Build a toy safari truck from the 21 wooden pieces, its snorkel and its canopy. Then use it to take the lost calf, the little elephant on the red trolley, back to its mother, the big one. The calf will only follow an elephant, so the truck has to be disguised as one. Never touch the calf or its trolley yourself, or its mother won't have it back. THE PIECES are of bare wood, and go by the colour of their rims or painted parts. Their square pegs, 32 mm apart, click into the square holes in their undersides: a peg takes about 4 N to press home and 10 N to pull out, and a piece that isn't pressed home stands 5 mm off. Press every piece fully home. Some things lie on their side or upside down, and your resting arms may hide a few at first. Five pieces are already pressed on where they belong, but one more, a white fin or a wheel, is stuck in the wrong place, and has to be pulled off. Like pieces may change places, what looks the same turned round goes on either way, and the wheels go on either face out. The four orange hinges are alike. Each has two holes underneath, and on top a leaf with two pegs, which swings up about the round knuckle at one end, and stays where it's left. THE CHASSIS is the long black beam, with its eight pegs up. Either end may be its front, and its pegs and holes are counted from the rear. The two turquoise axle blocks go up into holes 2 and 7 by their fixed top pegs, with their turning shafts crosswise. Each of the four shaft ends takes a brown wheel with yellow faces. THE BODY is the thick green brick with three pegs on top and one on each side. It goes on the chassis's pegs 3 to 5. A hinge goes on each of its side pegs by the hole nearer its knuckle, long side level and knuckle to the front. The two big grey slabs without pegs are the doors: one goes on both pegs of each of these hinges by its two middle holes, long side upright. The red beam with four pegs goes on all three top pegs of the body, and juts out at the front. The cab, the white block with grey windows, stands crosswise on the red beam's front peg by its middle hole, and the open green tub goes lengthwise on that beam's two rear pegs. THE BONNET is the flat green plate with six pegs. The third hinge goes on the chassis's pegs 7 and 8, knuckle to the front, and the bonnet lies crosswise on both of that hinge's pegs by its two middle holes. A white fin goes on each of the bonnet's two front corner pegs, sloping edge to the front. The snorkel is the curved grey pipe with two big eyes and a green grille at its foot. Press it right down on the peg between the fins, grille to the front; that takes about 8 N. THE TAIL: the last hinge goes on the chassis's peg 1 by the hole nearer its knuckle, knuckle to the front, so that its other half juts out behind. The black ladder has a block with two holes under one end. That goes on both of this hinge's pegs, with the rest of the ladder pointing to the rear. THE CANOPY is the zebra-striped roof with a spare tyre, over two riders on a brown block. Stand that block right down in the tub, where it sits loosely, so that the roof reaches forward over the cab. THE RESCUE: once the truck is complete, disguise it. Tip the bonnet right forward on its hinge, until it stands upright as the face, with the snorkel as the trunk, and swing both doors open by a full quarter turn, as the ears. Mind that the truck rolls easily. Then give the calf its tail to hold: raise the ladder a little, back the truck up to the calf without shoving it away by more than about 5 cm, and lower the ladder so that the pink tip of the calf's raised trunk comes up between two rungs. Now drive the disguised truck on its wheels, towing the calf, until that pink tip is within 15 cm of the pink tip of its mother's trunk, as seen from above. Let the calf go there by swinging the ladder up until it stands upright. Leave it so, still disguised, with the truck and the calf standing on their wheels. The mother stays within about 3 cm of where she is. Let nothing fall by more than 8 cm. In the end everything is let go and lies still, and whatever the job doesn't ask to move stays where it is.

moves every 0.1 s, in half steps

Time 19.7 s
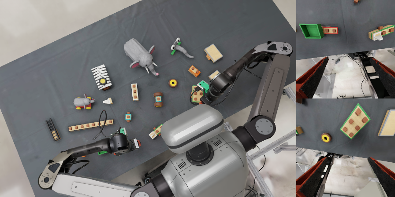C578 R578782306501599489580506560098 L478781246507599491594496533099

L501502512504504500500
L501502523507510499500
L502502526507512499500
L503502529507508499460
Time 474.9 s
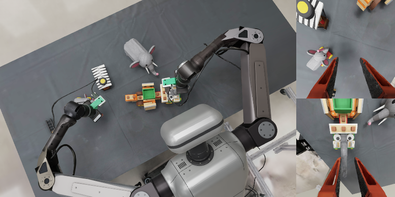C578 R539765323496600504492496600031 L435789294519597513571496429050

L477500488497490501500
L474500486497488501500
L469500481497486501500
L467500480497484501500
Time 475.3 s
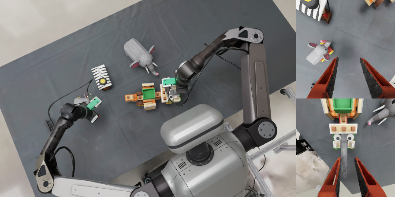C578 R539765323496600504492496600031 L431790292518597514576495435050

L467500482496484503500
L468500483496486503500
L479500489499492502500
L478500486497490501500
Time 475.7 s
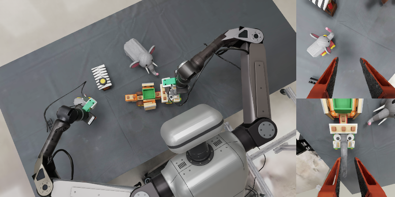C578 R539765323496600504492496600031 L426790290516598514580495441050

L474500486497488501500
L468500483497486501500
L469500481497484501500
L467502480497484501500
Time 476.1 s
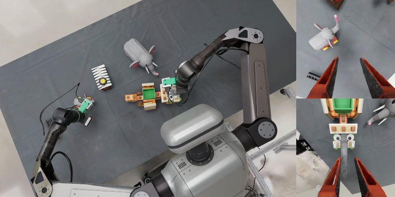C578 R539765323496600504492496600031 L421790288514598514585495448050

L469502481497486501500
L469504481497486501500
L471502482497486501500
L469502481497486501500
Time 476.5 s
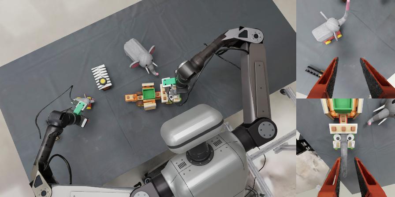C578 R539765323496600504492496600031 L416790285513598514590495456050

L469502481496484503500
L469504481495484502500
L473504483496488500500
L473504483497486501500
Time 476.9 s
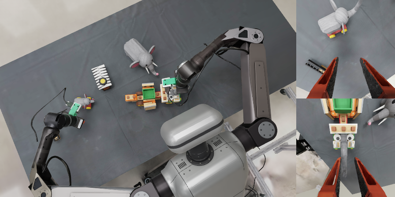C578 R539765323496600504492496600031 L411791283510599513593495464050

L472504480497484501500
L470504479497484501500
L469502481497484501500
L469502481497484501500
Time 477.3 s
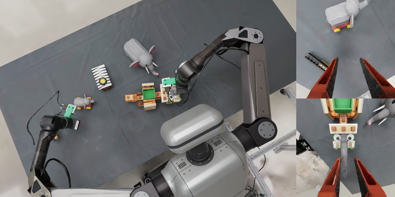C578 R539765323496600504492496600031 L405792280509599513596495474050

L475502484497488501500
L475504484497488501500
L473504483496486500500
L470506479496484500500
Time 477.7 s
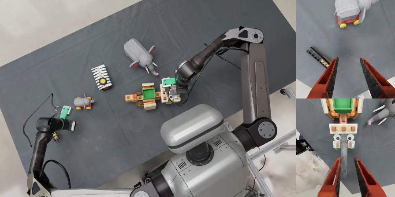C578 R539765323496600504492496600031 L401792278507599512598495481050

L470504479497484501500
L472504480497484501500
L476502485497488501500
L478504486497488501500
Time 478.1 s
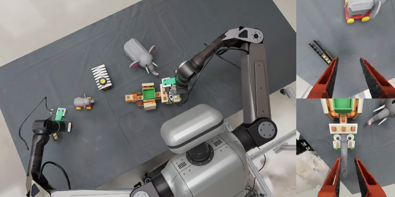C578 R539765323496600504492496600031 L396793275506599511600495492050

L475506482496484500500
L472506480496484500500
L470506479496484500500
L471506482497484501500
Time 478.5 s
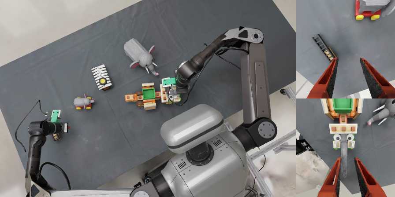C578 R539765323496600504492496600031 L391794273504599510600496501050

L481504485497488501500
L483504486497488501500
L476504485497486501500
L471508482495484502500
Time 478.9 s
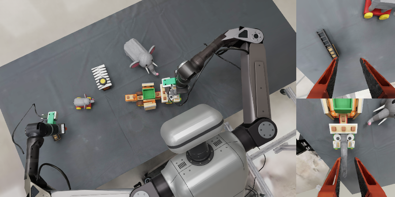C578 R539765323496600504492496600031 L386795270503600509599496511050

L473508483495482502500
L476508485496484500500
L478508486496484500500
L476508485496482500500
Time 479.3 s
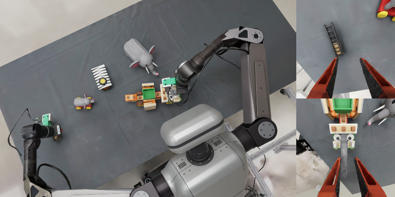C578 R539765323496600504492496600031 L381797267501600506597498523050

L478510486496484500500
L480510487496486500500
L483508489496486500500
L490504493497492501500
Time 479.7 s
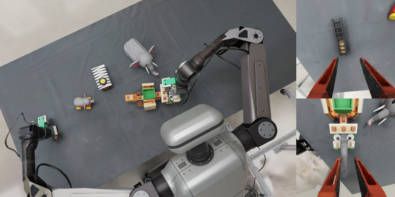C578 R539765323496600504492496600031 L377798265500600504595498532050

L492506494497492501500
L492510494496488500500
L490512493496488500500
L492510494496490498500
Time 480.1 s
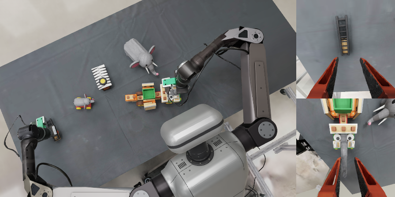C578 R539765323496600504492496600031 L375800264499600503592499538050

L492510494498490499500
L494508494497490501500
L496508495497492501500
L495506497498494499500
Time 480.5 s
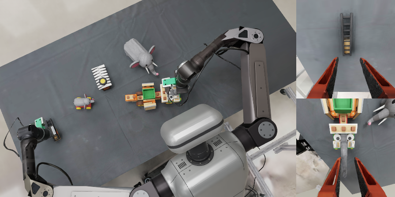C578 R539765323496600504492496600031 L373802263499600501590500544050

L496504498
L499504497
L502506501
L502508501
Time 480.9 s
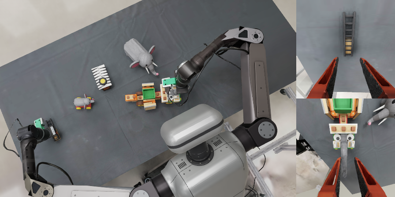C578 R539765323496600504492496600031 L373803263499600500589501545050

L502508501
L502506501
L500506500
L500504500
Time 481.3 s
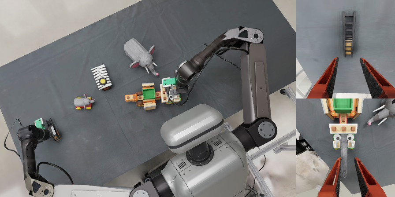C578 R539765323496600504492496600031 L373804263499600500589501546050

L502506501498498499500
L502506501
L502506501
L503504499
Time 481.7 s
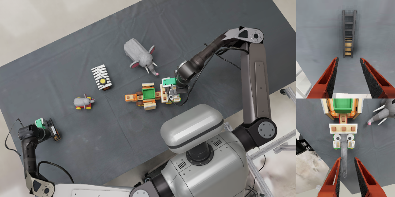C578 R539765323496600504492496600031 L373805263499600500589501546050

L503504499
L502506501
L502506501
hold
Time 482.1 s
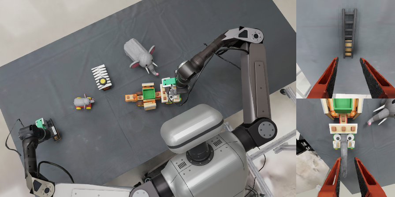C578 R539765323496600504492496600031 L373806263500600500589500546050

hold
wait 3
L495492504
L493482510501498498500
L494484511
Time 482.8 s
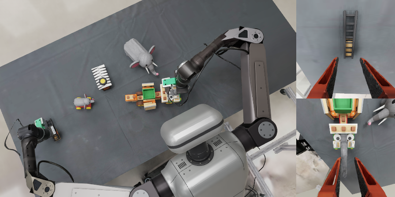C578 R539765323496600504492496600031 L372805263500600500588500547050

L494488511
L496496507
L497496505500498500500
L497496505
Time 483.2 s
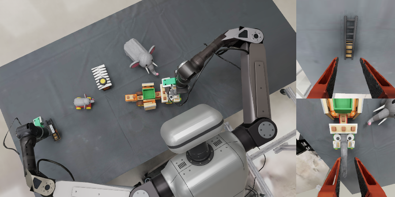C578 R539765323496600504492496600031 L371804265500600500588500547050

L498498504
hold
L501502503
hold
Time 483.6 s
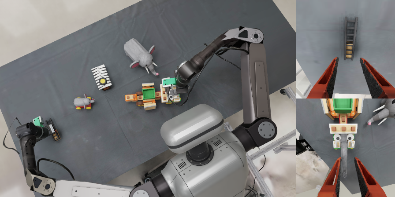C578 R539765323496600504492496600031 L371804265500600500588500548050

L502504501
L502504501
L500504500
L500504500
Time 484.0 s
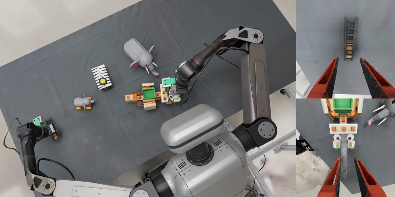C578 R539765323496600504492496600031 L371805265500600500588500548050

L500506500
L502506501
L500504500
hold
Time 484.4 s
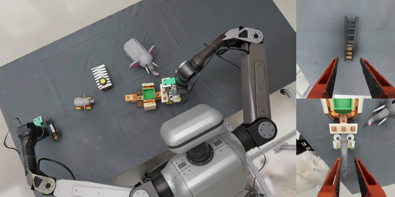C578 R539765323496600504492496600031 L371806265500600500588500548050

hold
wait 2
L502512501
L502524501
L504532500
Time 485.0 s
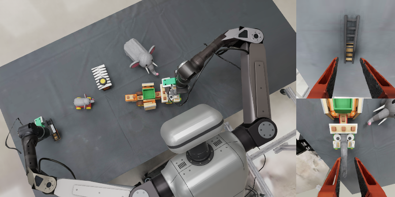C578 R539765323496600504492496600031 L371808265500600500588500548050

L502520501
L502520501
L499524502
L503530499
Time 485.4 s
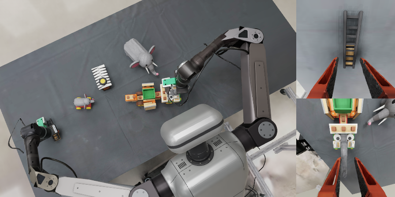C578 R539765323496600504492496600031 L371814265500600500588500548050

L502520501
L501518503
L499520502
L502516501499500497468
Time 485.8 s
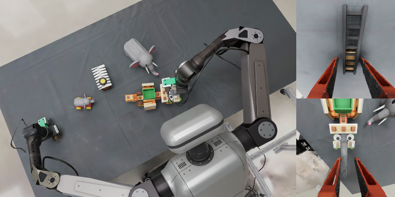C578 R539765323496600504492496600031 L371818265500600500588500548045

L502506501499500497468
L501498503500500500479
L500498500500500500488
L500498500500500500488
L500498500500500500488
L500486500
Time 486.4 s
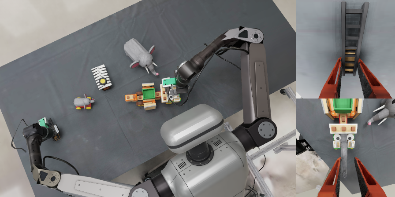C578 R539765323496600504492496600031 L371818265501600500588499548031

L498474499
L499468497
L496464498502494501490
L499464497500492500490
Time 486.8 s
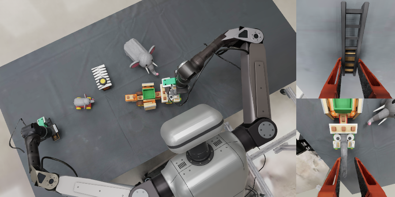C578 R539765323496600504492496600031 L372813266501600501587499550031

L501464498500492500490
L502468501499492502490
L508474502500490500490
L516478504503488499490
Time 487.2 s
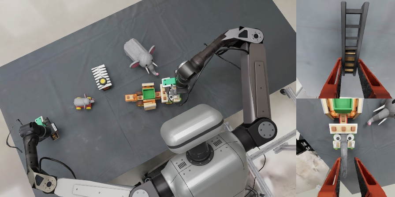C578 R539765323496600504492496600031 L373808267501600501583499556031

L521478507503488499490
L521478507500490500490
L519476508500490500490
L519478508503490499490
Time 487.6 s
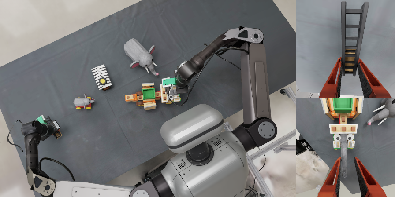C578 R539765323496600504492496600031 L378805269502600502578497562031

L520480509503490499490
L521482507500492500490
L524484511500494500490
L524484511501496498490
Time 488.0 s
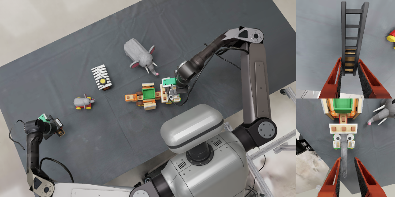C578 R539765323496600504492496600031 L382802271503600503574496567031

L523484508501496498490
L523482508500494500490
L523482508500494500490
L517486507
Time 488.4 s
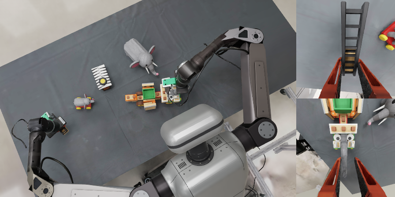C578 R539765323496600504492496600031 L387800273504600504572495569031

L517488507500496500490
L520488509500494500490
L524486511
L524484511500496500490
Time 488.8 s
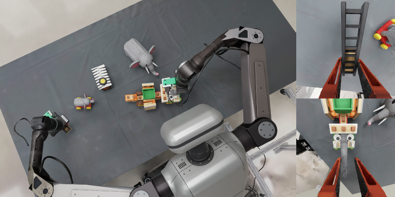C578 R539765323496600504492496600031 L392798275504600504569494572031

L526484511501496498490
L526486511501496498490
L526486511
L519488508500498500490
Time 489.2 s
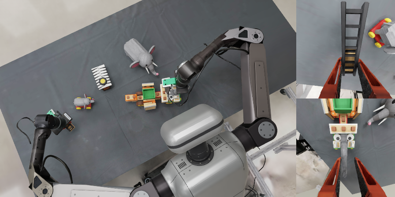C578 R539765323496600504492496600031 L396797277505600505567493574031

L520488509500496500490
L524490511
L527488512500498500490
L526486514
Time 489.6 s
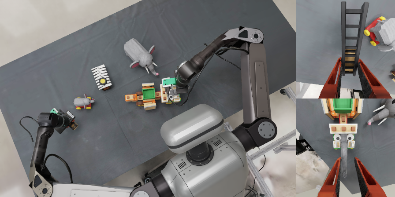C578 R539765323496600504492496600031 L400795279506600505564493576031

L526486514500498500490
L526488514500496500490
L527488512
L521490511500498500490
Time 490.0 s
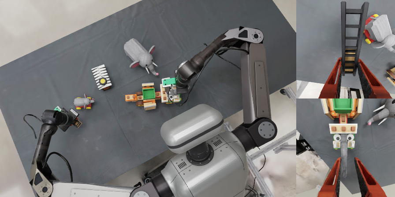C578 R539765323496600504492496600031 L406794282506600505562492578031

L521488511
L524488511500498500490
L527488512500498500490
L527488512500498500490
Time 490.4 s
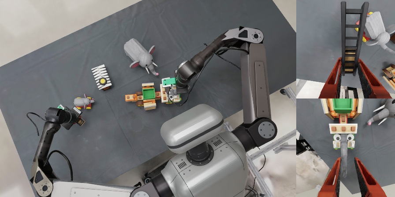C578 R539765323496600504492496600031 L410792283507600505560492579031

L527488512499498502490
L526488514501498503490
L528488515502498501490
L521490511
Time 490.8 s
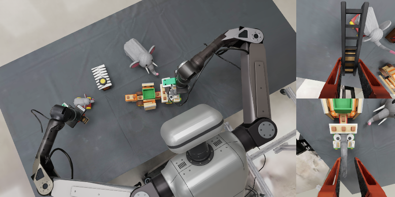C578 R539765323496600504492496600031 L416791286507600506558492581031

L521490511500498500490
L525490513
L529490513500498500490
L529488513
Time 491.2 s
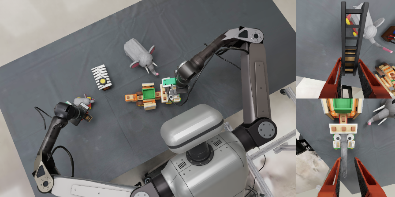C578 R539765323496600504492496600031 L420790288507600506556491582031

L527488512499498502490
L526488514499496502490
L528490515
L521492511
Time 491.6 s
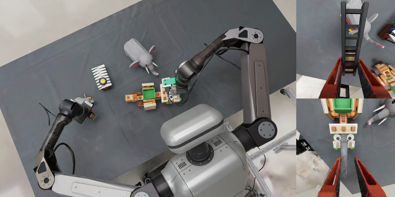C578 R539765323496600504492496600031 L425789291507600506554491584031

L521492511500498500490
L522490510
L527488512499498502490
L529488513499496502490
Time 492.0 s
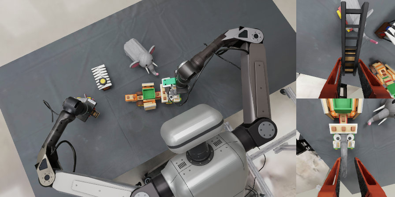C578 R539765323496600504492496600031 L430787293507600505551492586031

L529490513
L527490512501498503490
L527490512501498503490
L521492511
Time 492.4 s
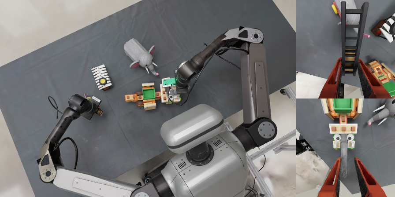C578 R539765323496600504492496600031 L435786295507600506549492587031

L521492511499498502490
L523490512499496502490
L526490514500496500490
L529490513
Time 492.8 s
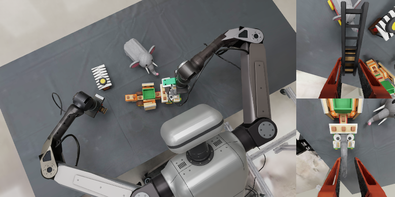C578 R539765323496600504492496600031 L439785298507600506546492588031

L527492512499496502490
L529490513
L529490513501498503490
L522492510
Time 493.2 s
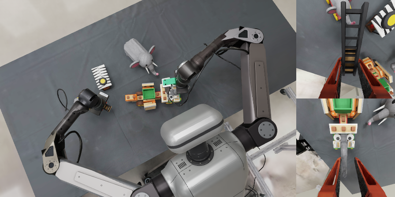C578 R539765323496600504492496600031 L446784300506600505543492590031

L520492509499496502490
L523492512499494502490
L528492515501496503490
L529492513501496503490
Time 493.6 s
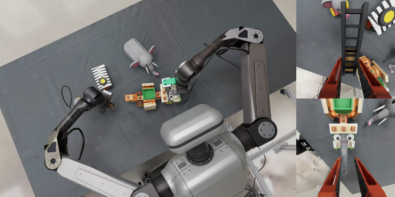C578 R539765323496600504492496600031 L450784302506600505539493592031

L527492512499496502490
L526492514499496502490
L528492515499494502490
L521492511
